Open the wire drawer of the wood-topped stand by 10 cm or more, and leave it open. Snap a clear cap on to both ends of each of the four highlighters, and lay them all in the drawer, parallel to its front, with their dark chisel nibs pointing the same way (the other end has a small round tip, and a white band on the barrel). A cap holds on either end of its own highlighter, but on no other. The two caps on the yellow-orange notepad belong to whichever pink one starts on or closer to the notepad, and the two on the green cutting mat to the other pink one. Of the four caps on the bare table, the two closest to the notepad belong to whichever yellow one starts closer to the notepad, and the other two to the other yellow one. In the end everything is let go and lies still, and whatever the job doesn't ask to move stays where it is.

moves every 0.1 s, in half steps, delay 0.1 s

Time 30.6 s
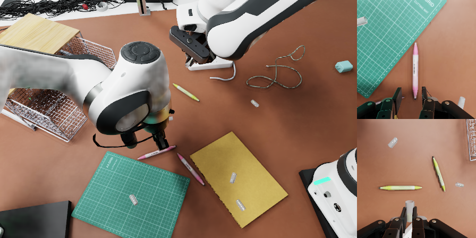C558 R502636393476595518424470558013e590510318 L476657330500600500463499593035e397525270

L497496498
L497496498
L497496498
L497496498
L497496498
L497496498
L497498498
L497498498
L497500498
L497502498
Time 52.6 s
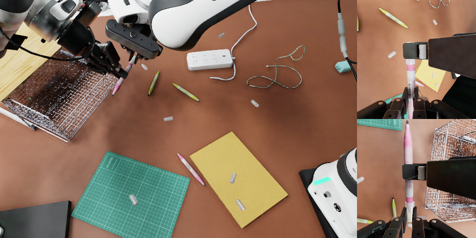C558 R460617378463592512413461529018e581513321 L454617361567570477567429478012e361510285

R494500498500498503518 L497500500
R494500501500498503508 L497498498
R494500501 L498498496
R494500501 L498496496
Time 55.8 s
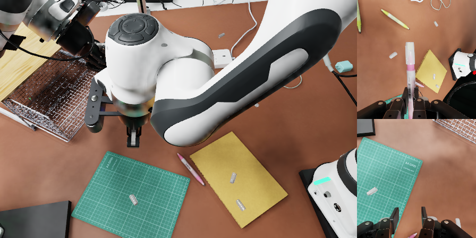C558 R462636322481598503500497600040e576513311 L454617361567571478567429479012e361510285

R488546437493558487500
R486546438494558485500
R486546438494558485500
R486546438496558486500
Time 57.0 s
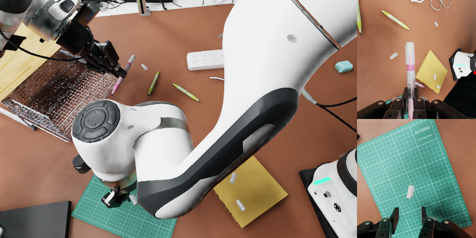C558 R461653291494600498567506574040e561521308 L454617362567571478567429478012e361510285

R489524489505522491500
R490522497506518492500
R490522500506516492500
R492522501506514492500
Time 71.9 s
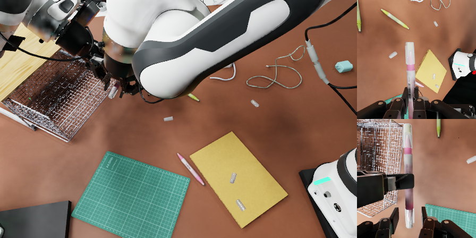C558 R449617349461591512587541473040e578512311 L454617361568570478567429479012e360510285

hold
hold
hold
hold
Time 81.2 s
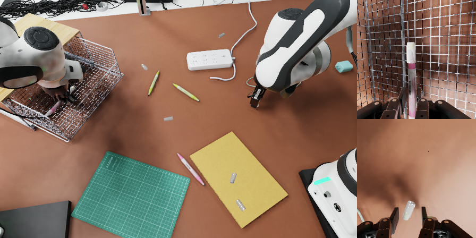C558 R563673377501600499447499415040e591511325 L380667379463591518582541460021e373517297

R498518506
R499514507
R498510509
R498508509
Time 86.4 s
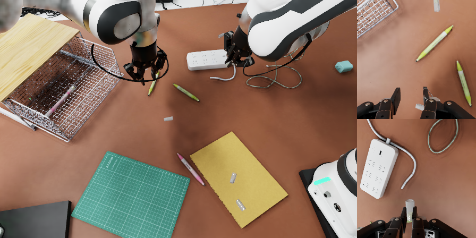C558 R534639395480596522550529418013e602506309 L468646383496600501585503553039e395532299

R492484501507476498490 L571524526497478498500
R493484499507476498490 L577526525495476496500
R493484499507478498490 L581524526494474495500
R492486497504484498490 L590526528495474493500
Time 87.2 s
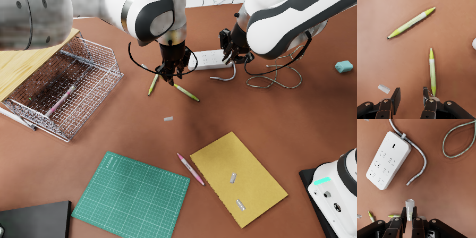C558 R532637396479595523564531429013e603506309 L490650386503600497570500571039e405549306

R499492494 L548524523497484498500
R502494494 L538520520497488498500
R504498495 L531520519497490498500
R505500494 L522522517497492500500
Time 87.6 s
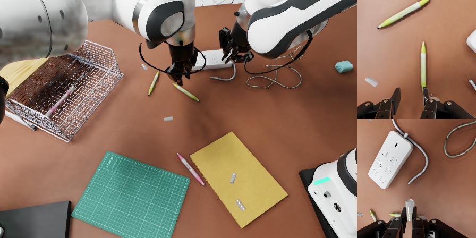C558 R532636396478595523564532430013e603506308 L497653387505600496565500576039e408556308

R505502494 L519522515497494500500
R503504492 L517524514497494500500
R502502494 L513520513
R502502497 L509522512
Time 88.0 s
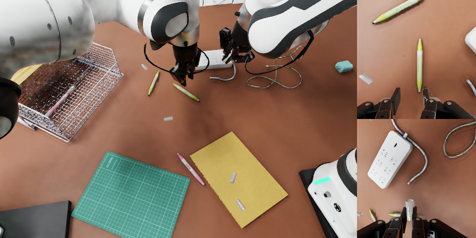C558 R532636395478595523565532430013e604506308 L499654388505600496564500577039e409561310

L504522511
L503520510
L501516508
L499512507
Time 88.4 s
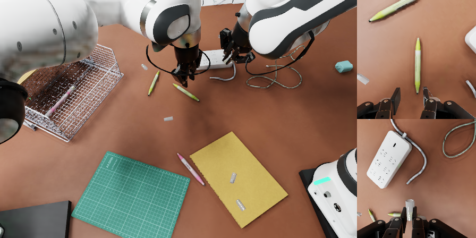C558 R532636395478595523565531430013e604506308 L500656388505600496563500577039e410564311

L499510507
L498508506
L497508508
L498506506
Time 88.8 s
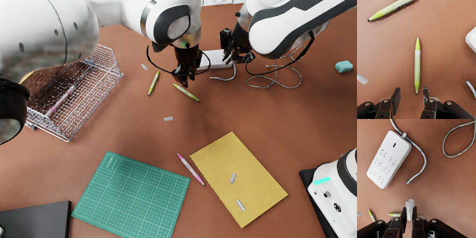C558 R532636395478595523564531430013e604506308 L501657389506600495563500578039e410565312

L499504504
hold
hold
hold
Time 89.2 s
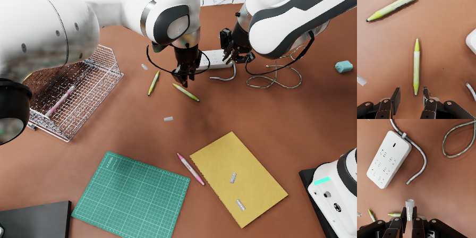C558 R532636395478595523564531430013e604506308 L501658389506600494562501578039e409566313

hold
L496498499
L496500499
hold
hold
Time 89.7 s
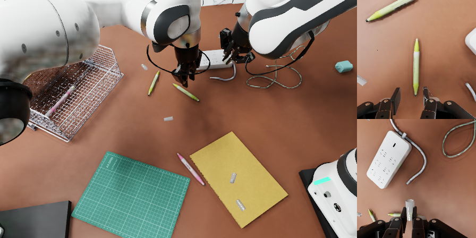C558 R532636395478595523564531430013e604506308 L501658390506600495562501578039e409566313

hold
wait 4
L495514503501500498500
L493528509
L489548517505504497500
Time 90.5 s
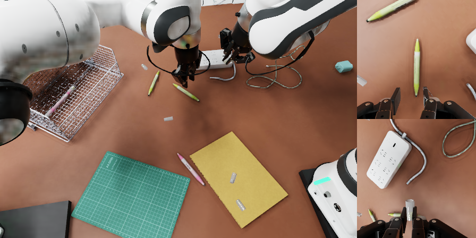C558 R532636395478595523564531430013e604506308 L500658389505600495562501578039e410567312

L490558523507506495500
L493552522504506495500
L495550519504508495500
L501544518504508495500
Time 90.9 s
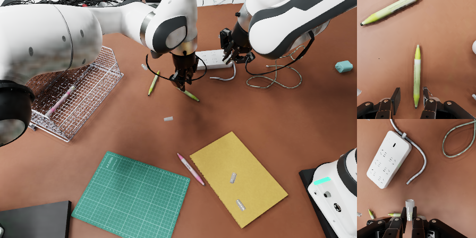C558 R532636395478595523564531430013e604506308 L498665391505600496562500578039e410567313

L502540520503508492500
L505536517503508492500
L506532515502508494500
L506528512502506494500
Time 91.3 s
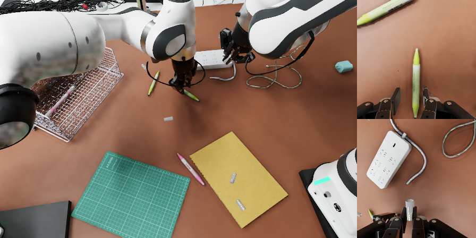C558 R532636395478595523564531430013e604506308 L497671392505600498563499578039e410569313

L507524513501506493500
L507522513501506493500
L507522513501506493500
L507520513501506493500
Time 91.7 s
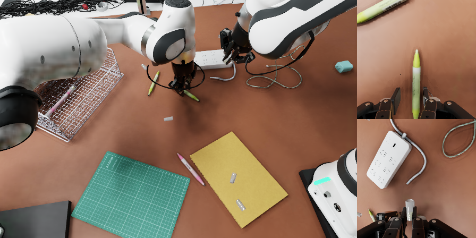C558 R532636395478595523564531430013e604506308 L497674392505600498563499578039e410571313

L509518512501506493500
L509514512499506494500
L509510512499506494500
L510506513501506493500
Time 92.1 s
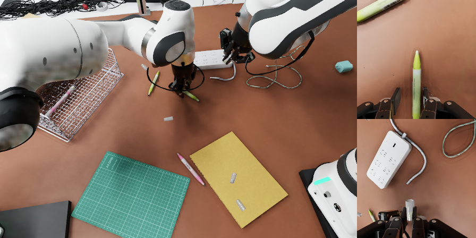C558 R532636395478595523564531430013e604506308 L497676392505600498563499577039e410571313

L510504513501506493500
L510504513501506493500
L509504512499504494500
L508504509
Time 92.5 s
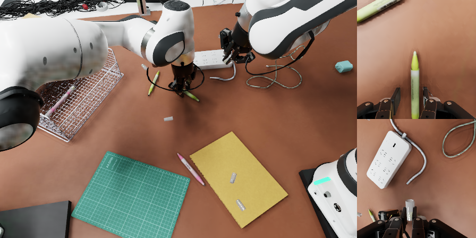C558 R532636395478595523564531430013e604506308 L497676392506600498564498577039e410572314

L509502505
L507502501
L507500498
L504500498
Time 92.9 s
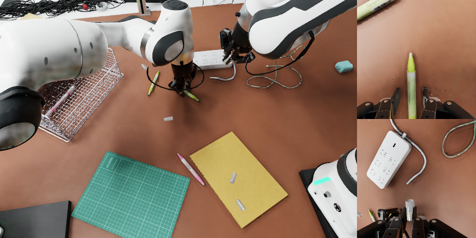C558 R532636395478595523564531430013e604506308 L498676394508600497565497576039e410573315

hold
hold
hold
hold
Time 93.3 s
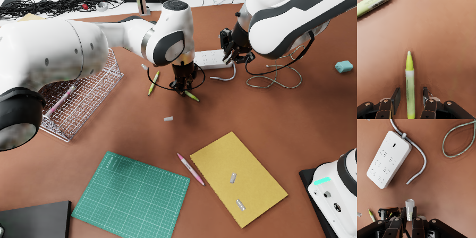C558 R532636395478595523564531430013e604506308 L499676393508600497565497576039e410574315

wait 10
L497500498502500501460
L497500498502500501460
L497500498502500501463
L496500499502498501473
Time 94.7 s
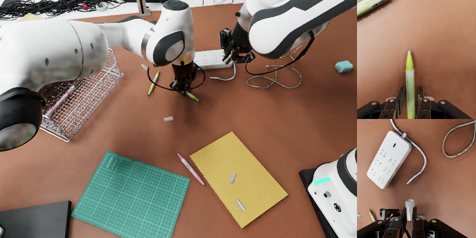C558 R532636395478595523564531430013e604506308 L499676393508600497565497576021e410574315

L496498499502498501483
L497498500502498501488
L497498500500498500488
L497498500500498500488
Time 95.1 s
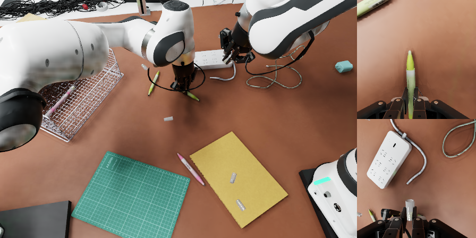C558 R532636395478595523564531430013e604506308 L499676393508600498565497576012e410573314

hold
hold
hold
hold
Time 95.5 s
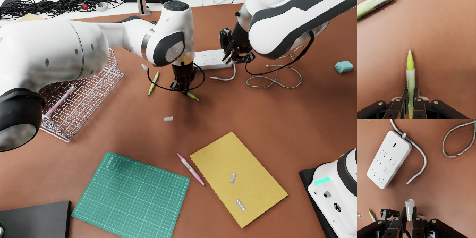C558 R532636395478595523564531430013e604506308 L498676393507600498565497576012e410573314

hold
hold
L503480500
L503460500
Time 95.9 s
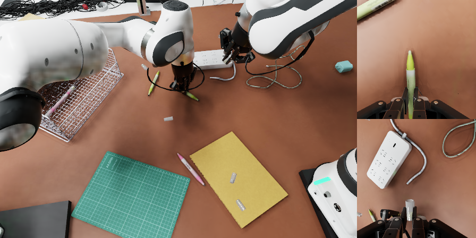C558 R532636395478595523564531430013e604506308 L498676393507600498565497576012e410572314

L501438498498512496490
L498422499493522492490
L488418499491538488490
L480420499487546484490
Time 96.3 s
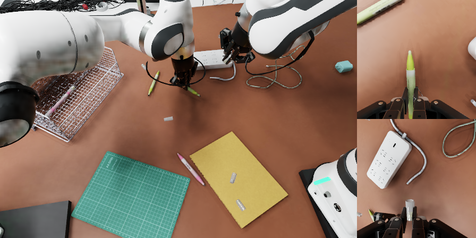C558 R532636395478595523564531430013e604506308 L499669394510600498568495573012e409568314

R480496497 L469428501485552480490
R459492493502498501490 L463432501485554478490
R433486488502496501490 L462440503486552476490
R416484487502494501490 L464444500487550474490
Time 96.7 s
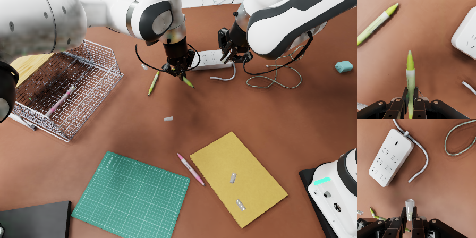C558 R529635395478595523565532431013e603506308 L495658397517598492581491557012e404561317

R419486487 L472454496489542479490
R414486486499494502490 L477458494491540480490
R413486485499494502490 L479458494492538481490
R406484484499494502490 L480458497493538479490
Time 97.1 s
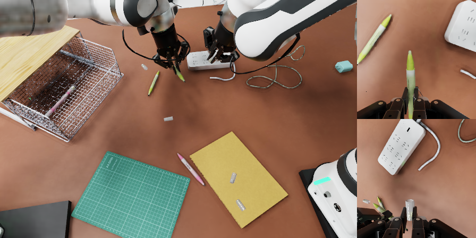C558 R518632393476594524567534434013e600506309 L490652399523596485590485542012e398555320

R424488486 L484464498494530482490
R422488486499496502490 L482462501494530482490
R417488485500494500490 L480460502495532481490
R408484484500494500490 L479456504496534479490
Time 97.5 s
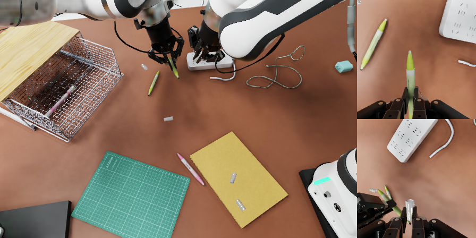C558 R506630391474594524569535436013e596507311 L487648399528594481593479530012e395553321

R423488485 L482462504496528482490
R420488485499496502490 L480462502495528481490
R417488485499496502490 L480460502496530479490
R408484484499494502490 L478456505496534476490
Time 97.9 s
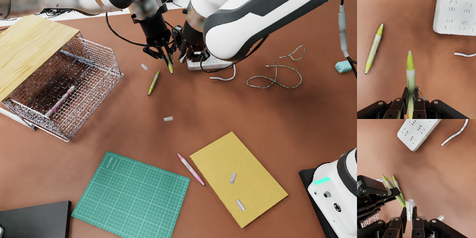C558 R494627389472593524570537439013e591508312 L484644401532592477594472519012e391551323

R424488486 L481462505498528480490
R420486485500496500490 L479460507498528480490
R416486487502496501490 L481456508497530478490
R406484484502494501490 L481454508499532476490
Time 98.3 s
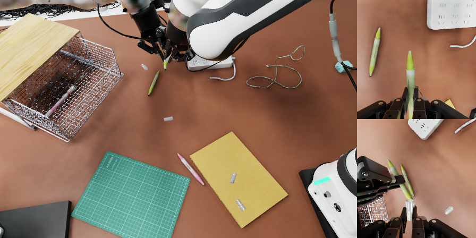C558 R483625387470593523572538442013e587510314 L481640402535589473593465508012e388550325

R423488485 L485458509499526479490
R418488484500496500490 L483456512500526477490
R414486486500494500490 L482452514500530474490
R406482484502494501490 L479448514500532472490
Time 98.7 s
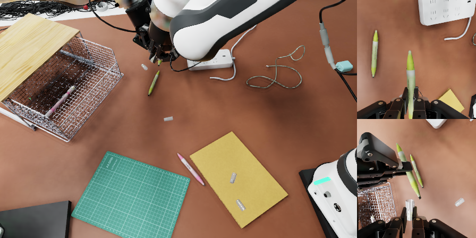C558 R472623385469592523573539444013e582512316 L478636403539587469591458497012e385549327

R397480482502494501490 L474442520502536468490
R398482483502494501490 L471440523503536467490
R412486486 L476444524502532468490
R429488503500496500490 L477444523503532467490
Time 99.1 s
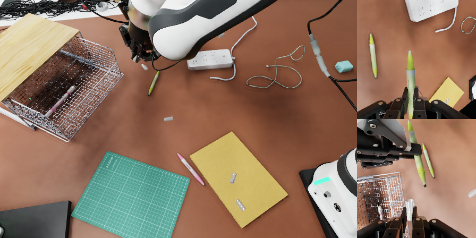C558 R459620383467591523575541448013e576514318 L473630404544582464584448484012e381548329

R445490515 L479446524503532467490
R457490519 L481450524505530468490
R469492514 L488462521503522474490
R483494515 L490470523503520477490
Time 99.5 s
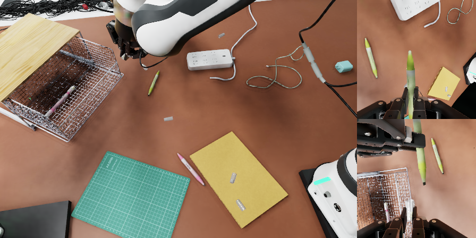C558 R451618384466591523575541448013e572517321 L470624405548578459575439473012e377548331

R496496515 L494474521502518478490
R505498517 L494476521502516478490
R508498516 L493476522503516480490
R507498513 L491478524502514481490
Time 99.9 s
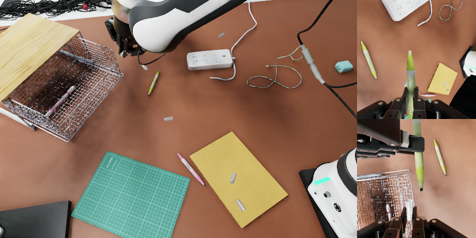C558 R451618387466591523575541448013e571518322 L468622406550575457569436468012e375549332

R507498511 L491476524502514481490
R505498509 L491474524502514481490
R503498505 L494478523501512483490
L494484518498510486490
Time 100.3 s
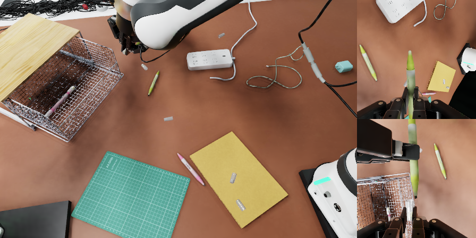C558 R452618389466591524575541448013e571518322 L467619407552573456564433463012e374550333

L496488515499508489490
L497490513499508489490
L496490512500506490490
L496488512500506490490
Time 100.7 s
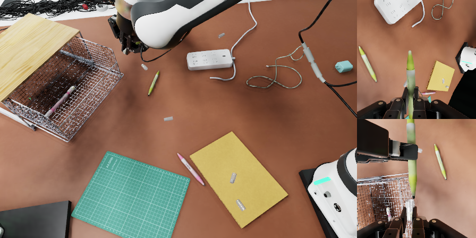C558 R452618390466591524575541448013e572518322 L467619407553573456563432463012e374551334

L494488513499504492490
L496486515501504493490
L500484513
L504486511
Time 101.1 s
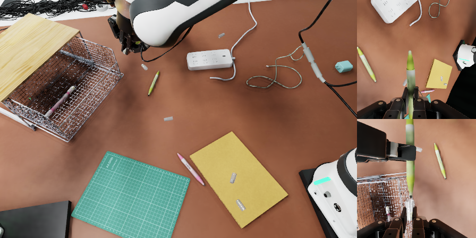C558 R453618390466591523576541449013e572518322 L466619408554570453559429462012e373553335

L507490508
R497500495 L506496505
R498500493 L503500502
R498500493
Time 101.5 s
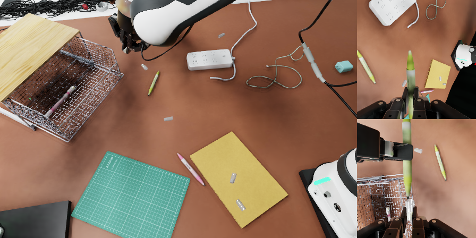C558 R453618390466591523576541449013e572518322 L466617409555570453558428461012e373554336

R498500493 L502504501
R498500496 L502504501
L502504501
L500504503
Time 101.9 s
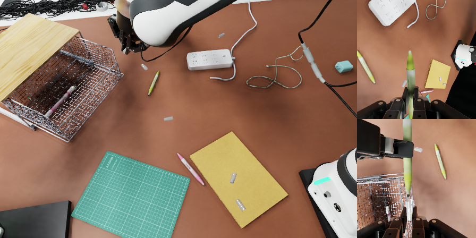C558 R452618390466591523576541449013e571518322 L466617409555570453558428461012e373554336

L500504503
L499504504
L499504504
L498502503
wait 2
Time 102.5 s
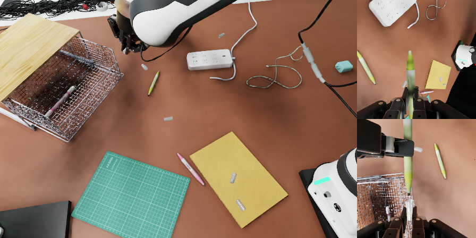C558 R452618390466591523576541449013e571518322 L467618409555570454558429461012e373554336

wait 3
R500502503
R502502507
R505502509
R505502509
R504502508
R502502504
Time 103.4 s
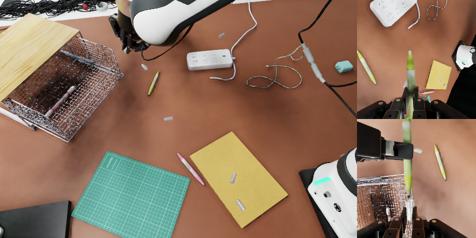C558 R453618391466591523575541448013e572518322 L467618409555570454558429461012e373554336

R502502504
hold
hold
hold
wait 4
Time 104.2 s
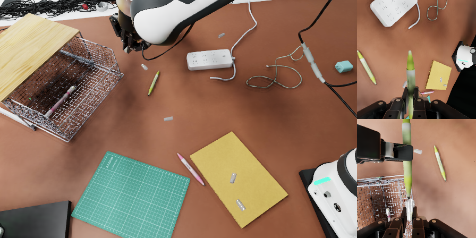C558 R453618391467591523575541448013e572518323 L467618409555570454559429461012e373554336

hold
R500502503
R502502504
R502502507
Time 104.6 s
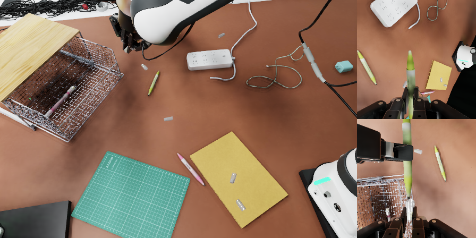C558 R453618391466591523576541449013e572518323 L467618409555570454559429461012e373554336

R504502508
R505502509
R506502512
R506502512 L502496497
